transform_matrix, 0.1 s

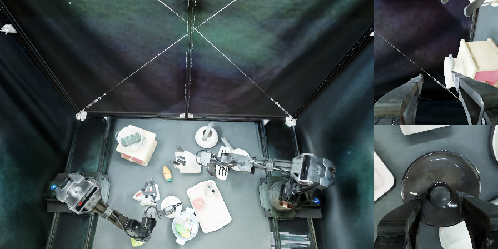R 140 -166 59, 17 14 -97, 97 -17 15, 39. L 29 145 213, 100 -7 -1, -1 -2 -100, 40. Camera -211 10 1227, 44 -1 -90, 2 -100 2
right matrix: 0.145 0.974 0.172 0.140 0.975 -0.170 0.140 -0.166 0.166 0.148 -0.975 0.059; gripper: 0.039
left matrix: -0.070 -0.008 0.997 0.029 -0.997 -0.016 -0.071 0.145 0.017 -1.000 -0.007 0.213; gripper: 0.040

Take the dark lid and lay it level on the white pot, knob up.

right matrix: 0.149 0.974 0.172 0.141 0.976 -0.172 0.130 -0.168 0.156 0.148 -0.976 0.056; gripper: 0.036
left matrix: -0.070 -0.008 0.998 0.029 -0.997 -0.016 -0.070 0.145 0.017 -1.000 -0.006 0.213; gripper: 0.038
